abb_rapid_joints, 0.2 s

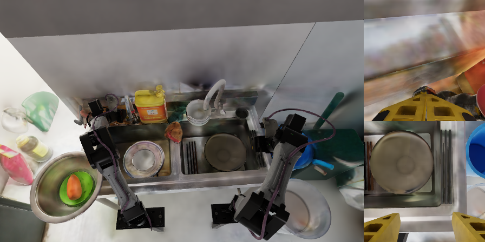R joints -36 71 70 -69 -14 -33, 233 -328 387, 41 1 -91, 1 -100 -1, 50. L joints 23 128 90 -13 43 22, 536 322 252, 69 -44 -57, -36 -90 25, 0. Camera -101 11 1140, 53 0 -85, -5 -100 -2
T_ROB_R: MoveAbsJ [-35.7,70.8,69.7,-69.2,-14.3,-33.3], vmax, fine, tool0;
T_ROB_R: g_MoveTo 49.7;
T_ROB_L: MoveAbsJ [23.3,128.4,90.1,-12.6,42.8,22.4], vmax, fine, tool0;
T_ROB_L: g_MoveTo 0.0;

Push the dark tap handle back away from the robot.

T_ROB_R: g_MoveTo 50.0;
T_ROB_L: MoveAbsJ [22.9,130.4,90.6,-10.2,40.4,21.7], vmax, fine, tool0;
